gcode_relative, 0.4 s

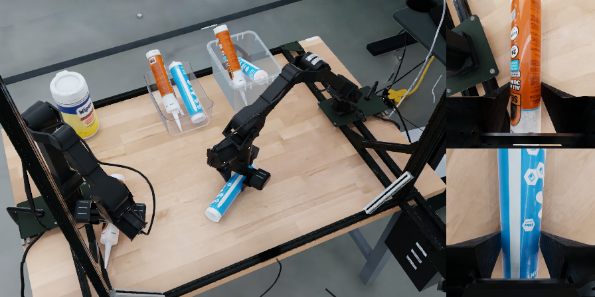R -134 -2 19, -10 13 -99, 83 56 -1, 46. L -98 371 24, 36 3 -93, -36 -92 -17, 46. Camera -843 352 1225, 56 -25 -79, -40 -91 0

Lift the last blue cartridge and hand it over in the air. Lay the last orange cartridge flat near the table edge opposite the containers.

T1 G91 G1 X-26.0 Y4.7 Z64.0 A0.0 B0.0 C0.0 S32.2
T2 G91 G1 X-16.9 Y-12.2 Z51.7 A0.2 B-0.6 C0.0 S32.5
